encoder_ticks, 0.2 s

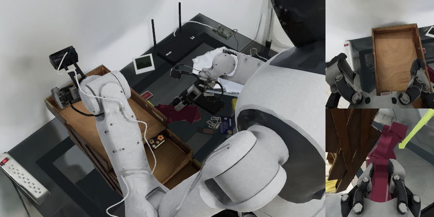R joints -71 -70 74 -81 -30 -24 61, 431 -80 73, 26 78 -57, 53 -61 -60, 28. L joints 54 -68 -82 -112 64 8 -80, 558 243 358, 79 -12 -60, -16 -99 -1, 120. Camera -110 595 1137, 42 -47 -78, -74 -67 0
1243,1256,2889,1128,1707,1770,2747,28,2666,1271,1117,778,2781,2141,1140,120

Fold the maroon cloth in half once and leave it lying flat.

1262,1253,2896,1183,1734,1740,2747,24,2666,1271,1117,778,2781,2141,1140,120
